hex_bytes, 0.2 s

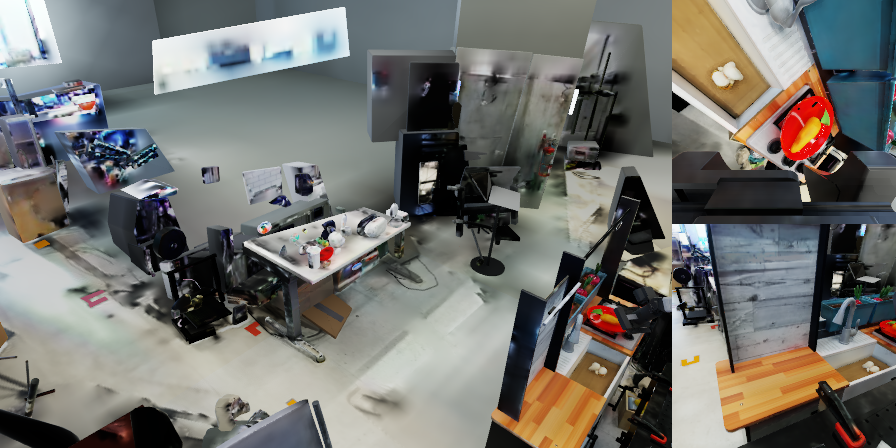R 1286 1321 1484, -10 87 48, -13 -49 86, 60. Camera 1551, 0 49 87, 100 0 0

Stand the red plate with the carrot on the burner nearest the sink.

8028147C4800800800302
